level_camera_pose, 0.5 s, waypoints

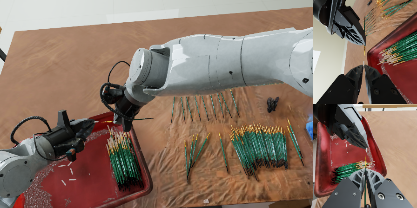R -120 574 285, -49 87 -4, -6 1 100, 4. L -200 575 274, 45 56 69, 5 76 -65, 2. Camera 751, 0 86 51, 100 0 0
R470644321451587496494501600004 L450644319545556569505576435002

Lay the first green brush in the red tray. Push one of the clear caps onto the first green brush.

R470643322451587497493500600000 L450643319546556570504577436000
